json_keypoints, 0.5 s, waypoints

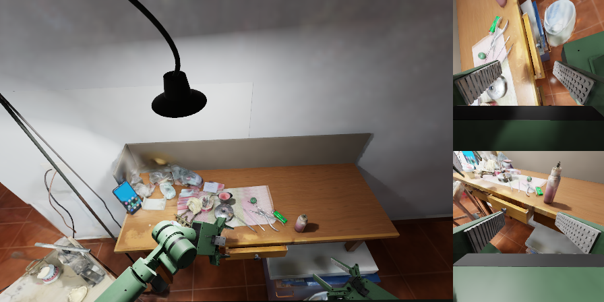R 362 -331 74, 72 48 -50, 56 -83 0, 85. L 450 -5 88, 26 -50 -83, -91 17 -39, 85. Base. Camera 111 -1 903, 71 0 -70, -1 -100 -1
{"right": {"points": [276.2, -388.3, 134.3, 333.1, -287.0, 73.8, 391.7, -374.3, 74.1]}, "left": {"points": [418.6, 54.6, 186.8, 402.4, 3.3, 67.4, 497.7, -14.2, 108.3]}, "base": [0.0, 0.0, 0.000]}

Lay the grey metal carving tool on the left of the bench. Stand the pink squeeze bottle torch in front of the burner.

{"right": {"points": [276.2, -388.1, 134.2, 333.1, -286.8, 73.7, 391.7, -374.1, 74.0]}, "left": {"points": [418.6, 54.4, 187.1, 402.5, 3.1, 67.6, 497.8, -14.4, 108.5]}, "base": [24.4, -0.9, -0.003]}
